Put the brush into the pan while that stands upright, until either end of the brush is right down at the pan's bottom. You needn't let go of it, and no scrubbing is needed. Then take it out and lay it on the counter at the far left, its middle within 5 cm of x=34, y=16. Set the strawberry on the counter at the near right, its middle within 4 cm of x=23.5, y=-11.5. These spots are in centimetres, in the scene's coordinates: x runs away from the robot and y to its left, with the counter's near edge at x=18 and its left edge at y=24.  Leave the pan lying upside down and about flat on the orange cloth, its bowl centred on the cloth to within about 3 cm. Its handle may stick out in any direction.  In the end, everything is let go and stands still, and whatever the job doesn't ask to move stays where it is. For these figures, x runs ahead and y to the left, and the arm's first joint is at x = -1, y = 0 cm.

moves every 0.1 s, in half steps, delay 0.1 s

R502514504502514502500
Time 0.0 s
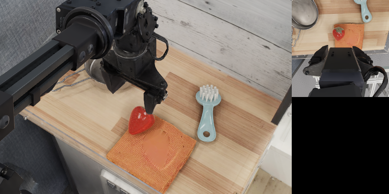C559 R497620322505600496418506557052

R508528506502530502500
R508536506502536502500
R508540504502534502500
R510538501502532504500
R510532499500528504500
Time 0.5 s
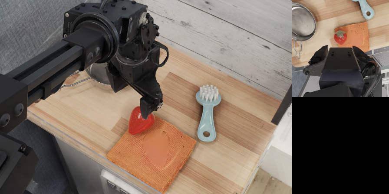C559 R497626325502600498433503574052

R510526497500526502500
R510522497500520500500
R508520498500514500500
R508518498500512502500
R510518495500512502500
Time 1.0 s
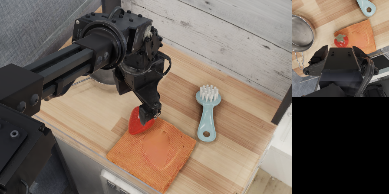C559 R497632326501600500445501584052

R510518495500512500500
R508514496498510500500
R506508496498506500500
R506504494
R508502496
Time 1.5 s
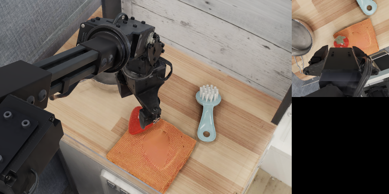C559 R498634326500600500450500586052

R508504496
R508502496
R506502496
R504500498
hold
hold
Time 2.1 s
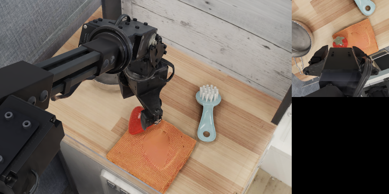C559 R498634325500600500451500587052

hold
R500516498
R500528498
R500530496
R500518498
R500514498
R500514500
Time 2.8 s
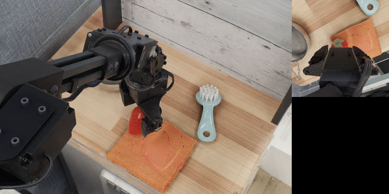C559 R499640325500600500451500587052

R498516500
R500516498
R500516498
R498514500
R498508500500500500460
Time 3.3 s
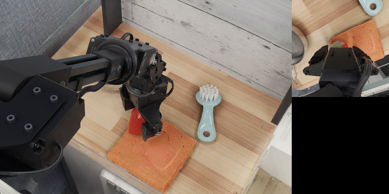C559 R499643325500600500451500587052

R500502500500500500460
R500500500500500500462
R500500500500500500462
R500500500500500500462
hold
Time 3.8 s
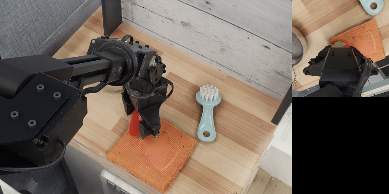C559 R499644325500600499452501587039

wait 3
R500478500
R500454500
R519442485
R538438472
R554464461
R557490456
R551502457
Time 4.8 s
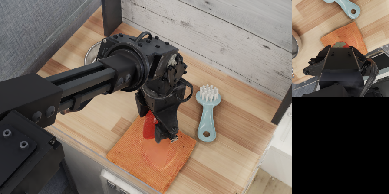C559 R506635318500600499452501588039

R551506453500504500490
R551508449
R547508451
R540516460
R532522468
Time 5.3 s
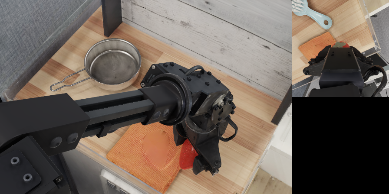C559 R518636307501600500453501588039

R524524472
R521518479
R511512487
R504514496
R500516502
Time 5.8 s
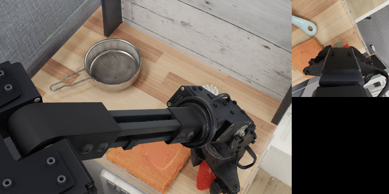C559 R523641302500600499454501589039

R498516500
R498516498
R498514500
R498516500
R500512500
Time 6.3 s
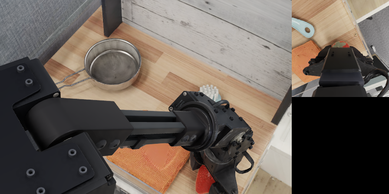C559 R524645302500600500454501589039

R498506500500498502514
R500502502500498500514
R500500502500498500511
hold
hold
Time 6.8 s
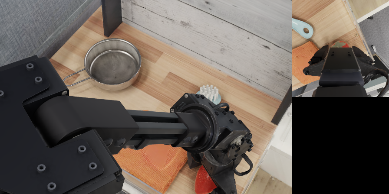C559 R523646302500600499454500589051

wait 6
R500470500
R500442500
R481426517502500500491
R468416538504500496491
R453446549502500496495
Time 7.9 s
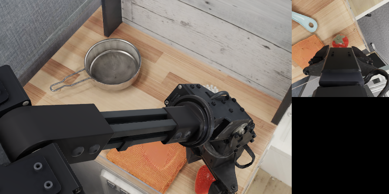C559 R521637302498600499455500589046

R445478557502494496500
R439494556502494500500
R456498537
R456498537
R447500543
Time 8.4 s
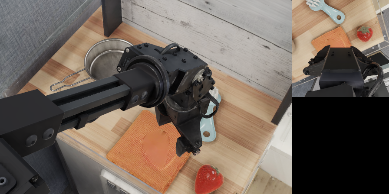C559 R510632314500600501454499589043

R435500550498494500500
R454500535498494500500
R454498535
R449498543
R439498552500494500500
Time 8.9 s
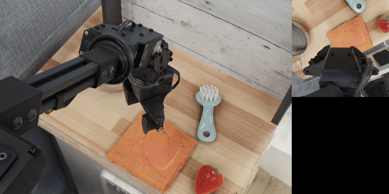C559 R498631323499600501455499589043

R456498537
R456498537
R447498545
R439498552
R456498535500494498500
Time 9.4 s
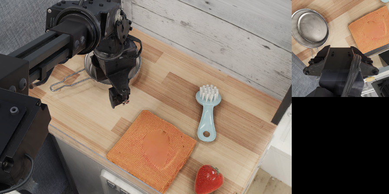C559 R486631333499600501454498589043

R456498535
R452498539
R450498539
R458500531
R469500522
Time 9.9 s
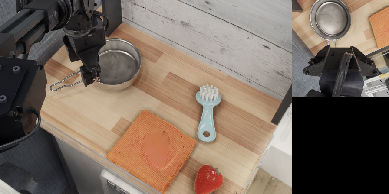C559 R476631342499600501452498588043

R479508515
R485514509
R488516507
R490514507
R490512507
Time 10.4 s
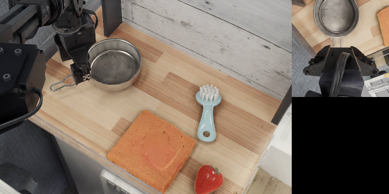C559 R473634343499600499451501587043

R490514507
R490514507
R490510507
R492504504
R494500502
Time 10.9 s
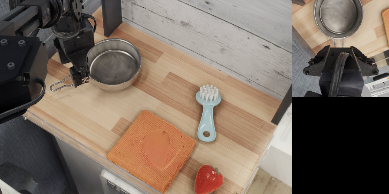C559 R472637344499600498452501587043

R494498502
R494500502
R494498504
R496498502
hold
hold
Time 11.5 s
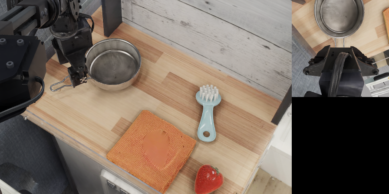C559 R471637344499600498452501587043

hold
R500512502500498500500
R500522502
R500526498
R500516496
R500514496
R500516496
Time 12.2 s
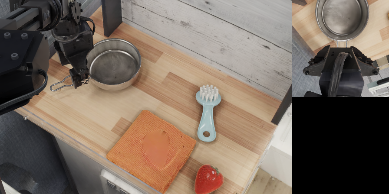C559 R471640346500600501451499587043

R500520494
R500520492
R500520492
R502516492
R500510494496498500460
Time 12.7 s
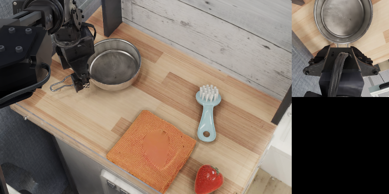C559 R471644346500600501451499587043

R500504494498498500460
R500504494498500500472
R500504494498500500478
R500504494498498500478
R500502496498498500478
R500502496
R502502496
R500502496
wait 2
R500474498
R500448498
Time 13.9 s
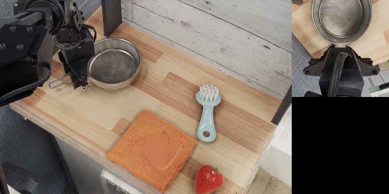C559 R471644346500600500451500587023

R507448492500514500490
R515448491506528500490
R523466487504536500490
R527484480504540500490
R531492478502542500490
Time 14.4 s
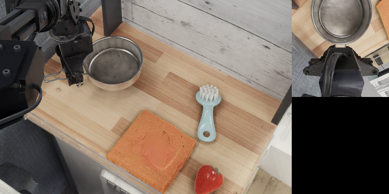C559 R472637342499600498466501594023

R531490480502540500490
R531490480504540498490
R531492480504542498490
R531492480504542500490
R533492484504542500490
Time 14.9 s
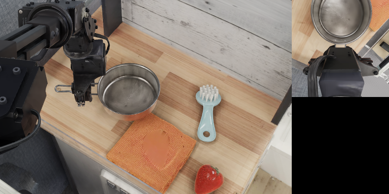C559 R478637334499600495500505600023

R533492482504540498490
R531494480504540498490
R531492480506542498490
R531492480504542498490
R531500482504540500490
